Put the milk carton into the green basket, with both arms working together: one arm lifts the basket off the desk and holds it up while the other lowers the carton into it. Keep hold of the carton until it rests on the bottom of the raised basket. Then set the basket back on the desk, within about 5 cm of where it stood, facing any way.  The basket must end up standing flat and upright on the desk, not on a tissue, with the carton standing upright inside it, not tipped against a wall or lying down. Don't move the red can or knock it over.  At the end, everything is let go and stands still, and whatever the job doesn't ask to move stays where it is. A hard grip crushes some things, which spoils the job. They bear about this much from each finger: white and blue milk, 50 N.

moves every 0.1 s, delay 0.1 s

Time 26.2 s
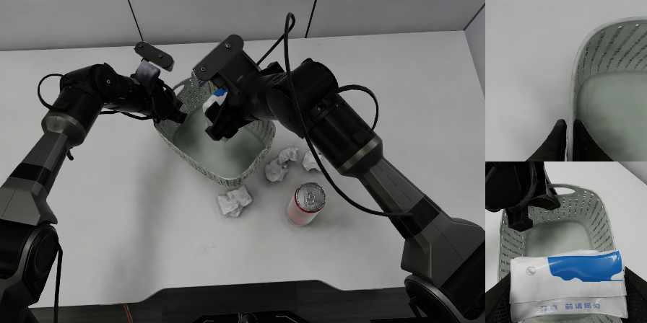C571 R492649328458582538566499575060 L468683342539587529579484441003

R495482497503498505490
R495483497503498504490
R495483498503498504490
R496484498503499504490
R497487498503499503490
R497491499502499502490
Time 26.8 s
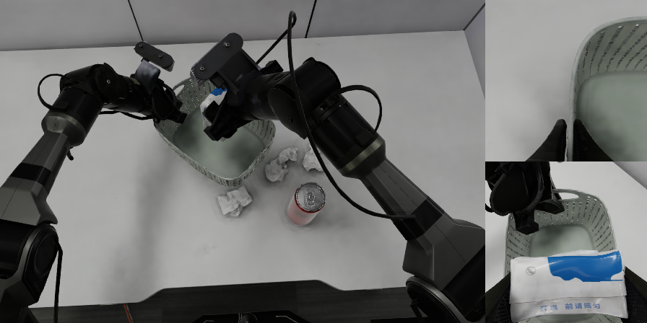C571 R491645327455581539565500576060 L468683342539587529579484441003

R498496500
hold
hold
R500502501
hold
hold
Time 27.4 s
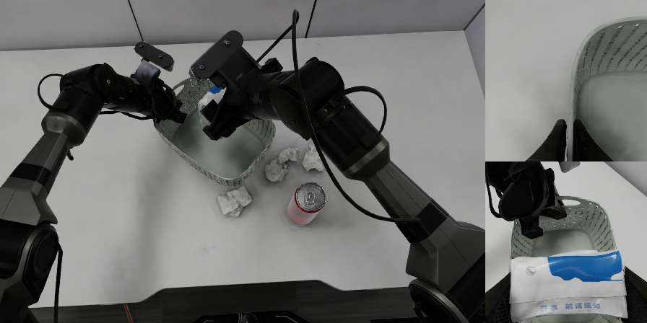C571 R490644327454580539565500576060 L468683342539587529579484441003

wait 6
R498514501
R495526502498501499490
R493537502498501498490
R491542501497500498490
R491543501498500497490
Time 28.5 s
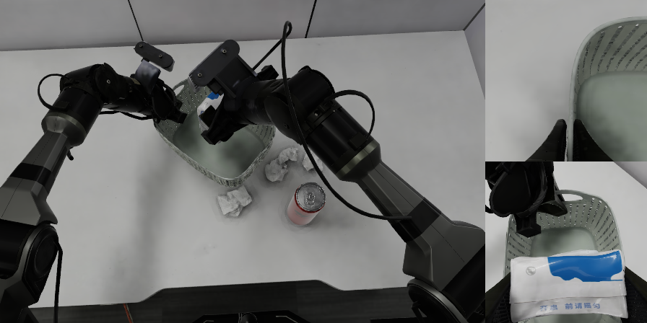C571 R489653327455581538565500576060 L468683342539587529579484441003

R493544502498500497490
R495541502
R496536502
R497530502499501499490
R498524501
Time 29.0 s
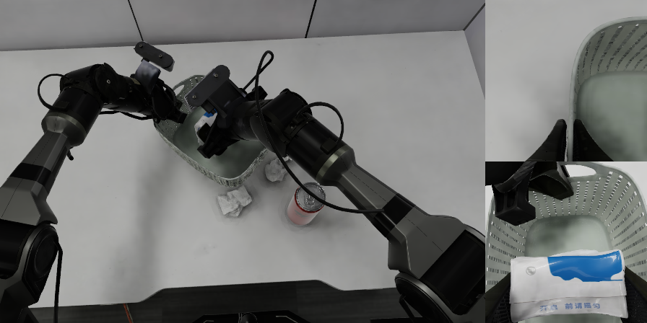C571 R487669327457582536565500576060 L468683342539587529579484441003

R499520500
R499517499
R499515499
R499513499
R500513499
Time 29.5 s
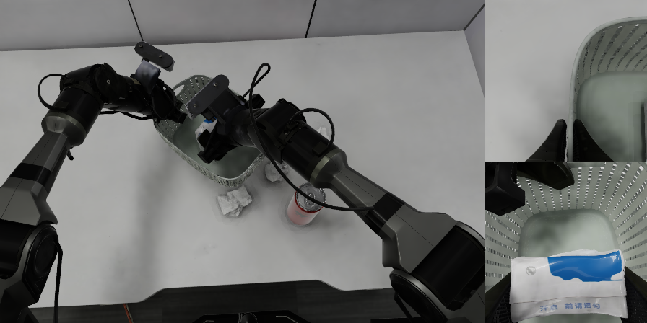C571 R486675327457582537565500576060 L468683342539587529579484441003

R500513499
R500513499
R500511499
R501510498
R501510498
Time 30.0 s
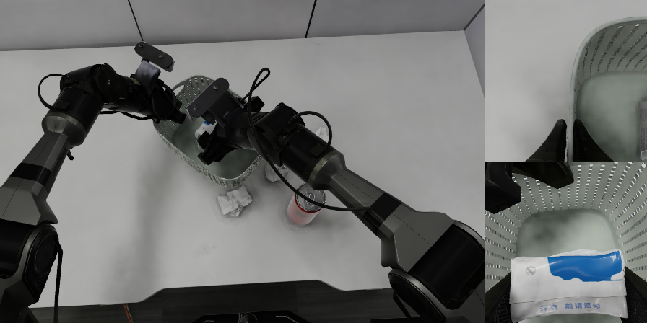C571 R486676328456581538565500576060 L468683342539588529579485441003

R502510498
R502510498
R501510498
R502509498
R502508498
R501507498 L501498500
R502506498 L501498500
R502506498 L501498500
R502505498 L501497500
R501505498 L500498500
R501504498 L500498500
R501504498 L500498500
R501503499 L500498500
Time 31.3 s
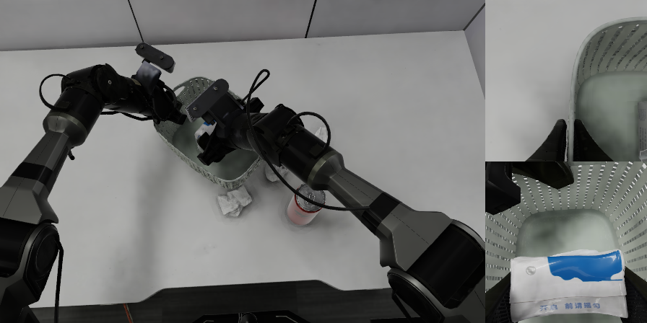C571 R486677328456582537566501576060 L468684342539588528579485441003

R501503499 L500498500
R501503499 L500498500
R501503499 L500498500
R501502499 L500498501
R501502499 L500498501
R501502499 L500497501
R502502499 L500498501
R501502499 L500498501
R501502499 L500498501
R501501499500500499532 L500498501
R501501500500500499532 L500498501
R500499500500500500522
R497490504503500502505
R496487504503500503500
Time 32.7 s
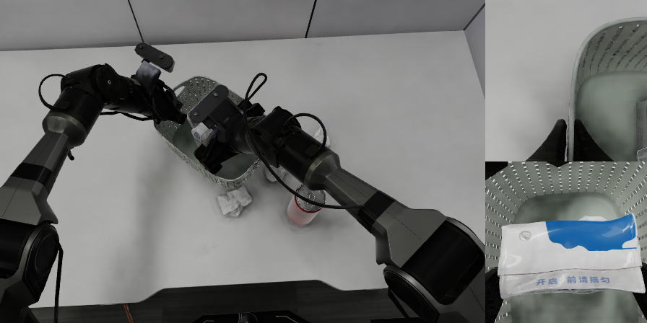C571 R487681326459585534565501576090 L468683342539588528579484441003

R496487504503500503500
R497488504503500503500
R499478502503500503500
R502469499502501502500
R509462492502501502500
R516461486501501502500
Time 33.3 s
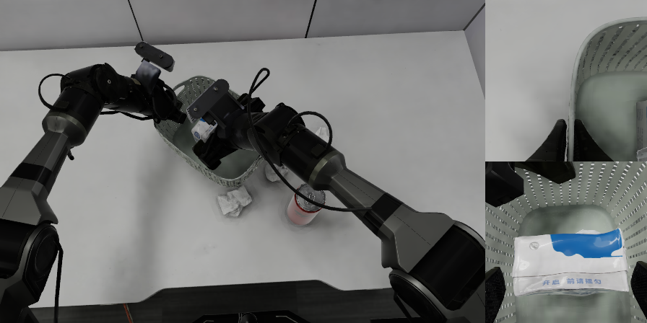C571 R487672326457582537565500576090 L468683342539587529579484441003

R517468485
R523477480501500502500 L495502500500499500498
R527484475501500502500 L491503500500497500498
R527487476501500503500 L490504500500497500498
R527486477502501505500 L483506500500494500498
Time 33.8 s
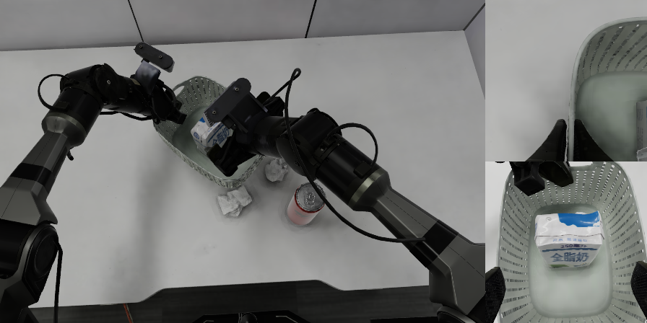C571 R497659318453578541564499577090 L466683342538588529580484442003

R528485476503501506500 L476507501500492500498
R526488477503501505500 L474507501500491500498
R526488478503501505500 L472514501500490500498
R525489479503501505500 L473519501500490500498
R519493484502501504500 L481517500500493500498
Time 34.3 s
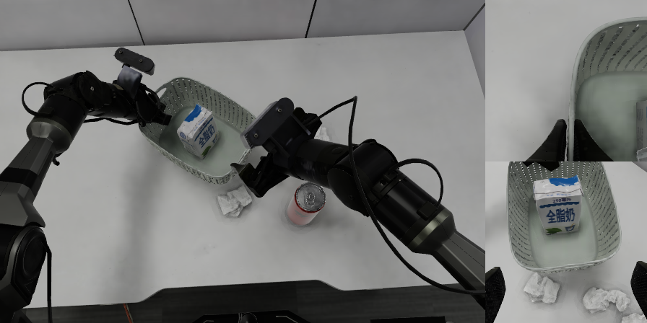C571 R507652309448573545564499576090 L457687342535588533586485451003

R510498492 L488519500500495500498
R504502497 L494521500501497500498
R502504499 L497523499
R502504500 L497523498
R502504500 L497522498498498500498
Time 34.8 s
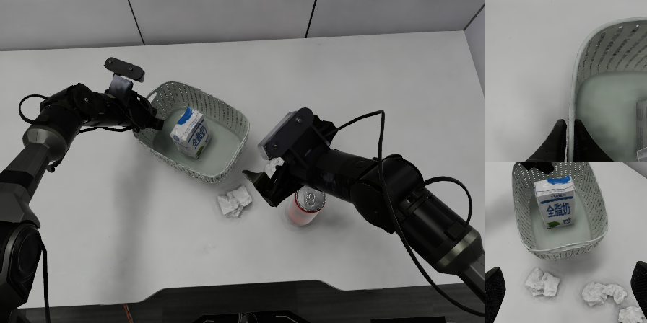C571 R509650307447571546564499576090 L454693342533587537588486454003

R501504500 L498520497
R501503500 L498519498
L498518497
L499518497
L499518497
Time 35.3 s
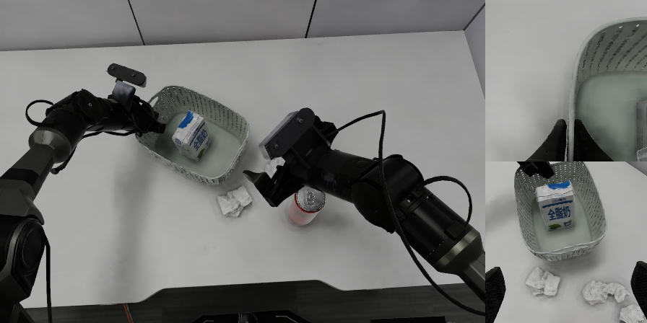C571 R509651307447571546565500576090 L454697342533587537588485455003

L499516497
L498513496
L498510496
L498509496
L498509496
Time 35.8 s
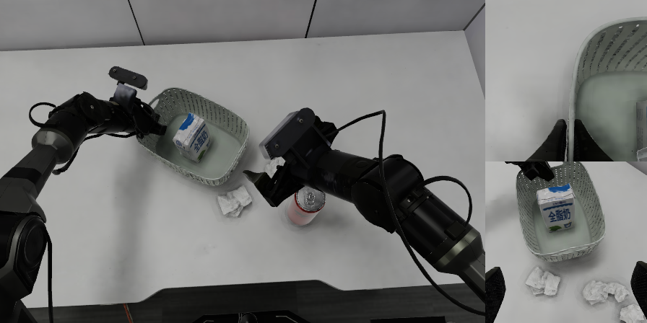C571 R509651307447571546565500576090 L454699342533587537588485455003

L498509496
L499508497
L499505498
L500502499
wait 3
L499501499500500500530
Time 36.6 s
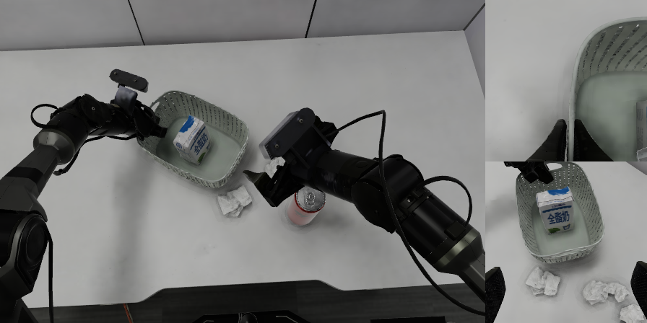C571 R509651307447571546565500576091 L454700342533587536588485456003

L500501499500500500530
L499502499500500500521
L499502499
L499502498
L499502498
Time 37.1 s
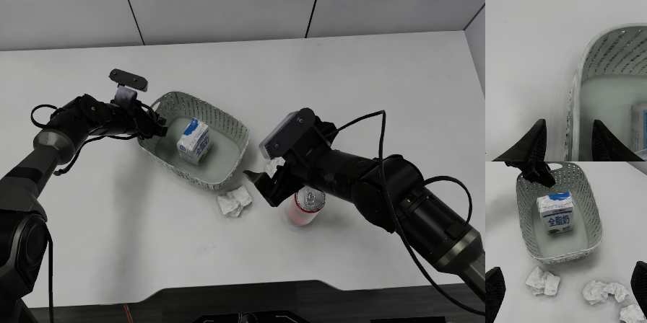C571 R509651307447571546565500576091 L454700342534587536589484457032

hold
L498490498
L497479497
L494464494
L493454492
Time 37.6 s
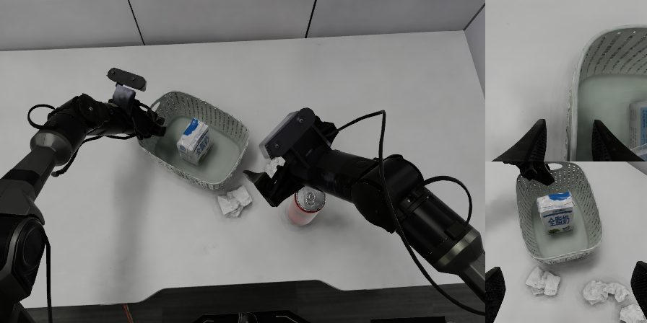C571 R509651307447571546565500576091 L453694341533587537589484456032

L492448491
L492446492
L492452492
L493458492
L495474494
